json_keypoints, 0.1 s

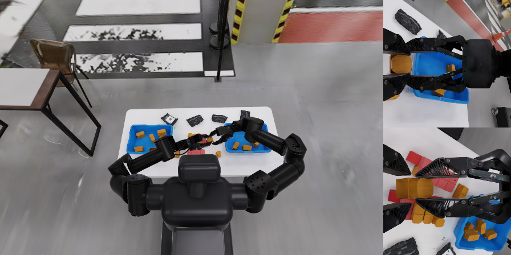R 456 -112 199, 6 59 -81, 91 30 29, 44. L 437 -85 229, 42 -75 -52, -91 -31 -29, 28. Camera -197 2 1437, 52 2 -86, 0 -100 -2
{"right": {"points": [448.4, -182.4, 295.7, 426.7, -121.7, 189.5, 484.7, -102.4, 207.9]}, "left": {"points": [386.3, 5.0, 291.2, 414.8, -92.1, 222.3, 458.2, -77.5, 236.4]}}

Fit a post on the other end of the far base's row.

{"right": {"points": [448.1, -186.8, 300.1, 425.9, -126.5, 193.7, 485.1, -106.9, 212.3]}, "left": {"points": [386.3, 4.9, 291.2, 427.4, -87.9, 226.5, 445.6, -81.8, 232.3]}}
